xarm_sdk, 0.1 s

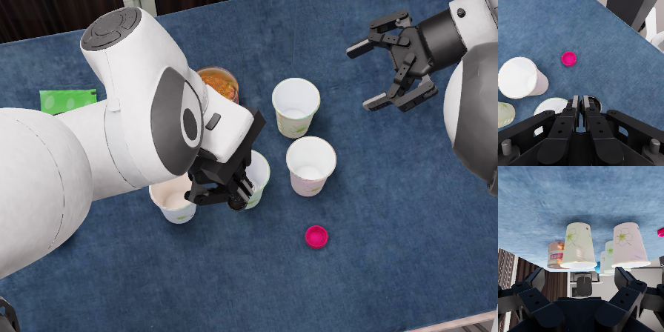R 558 -282 110, 1 87 -50, -100 1 0, 84. L 411 -71 133, -21 -35 -91, -73 68 -9, 4. Camera 22 -1 1038, 42 -9 -90, -21 -98 0
right.set_servo_cartesian([558.2, -282.1, 109.9, 180.0, 59.9, -90.4])
right.set_gripper_position(845)
left.set_servo_cartesian([411.3, -70.9, 133.1, -174.5, -23.4, -135.4])
left.set_gripper_position(44)

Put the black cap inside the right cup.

right.set_servo_cartesian([558.3, -282.2, 109.8, 179.9, 59.9, -90.4])
right.set_gripper_position(849)
left.set_servo_cartesian([437.1, -119.5, 140.7, -173.5, -21.7, -135.3])
left.set_gripper_position(5)
